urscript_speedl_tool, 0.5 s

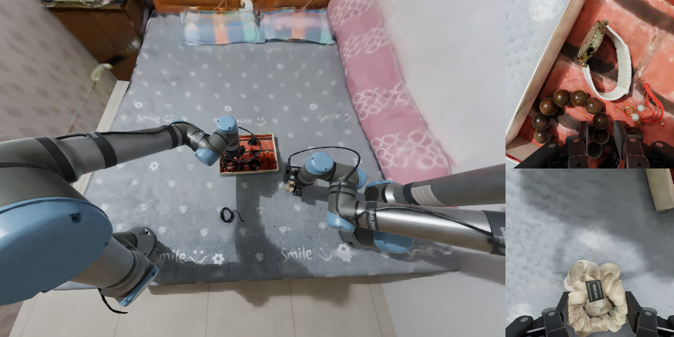R 241 733 178, 1 100 0, 23 0 97, 62. L -82 736 325, 0 100 0, 81 0 58, 33. Camera 766, 2 94 35, 100 -2 0

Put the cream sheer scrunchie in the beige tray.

speedl(in_tool([-0.001, -0.001, -0.042, 0.00, 0.01, 0.00]), a=5) # right
rq_move(191) # right
speedl(in_tool([0.002, 0.000, -0.027, 0.00, 0.00, 0.00]), a=5) # left
rq_move(159) # left
